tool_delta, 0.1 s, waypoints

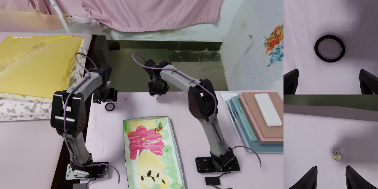R 72 856 496, -2 100 1, 99 2 11, 35. L -205 839 443, 0 100 -1, 100 0 5, 75. Camera 912, -1 86 50, 100 2 0

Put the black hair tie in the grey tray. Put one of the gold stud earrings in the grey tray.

R494506494497496498499 L505499506500501501501
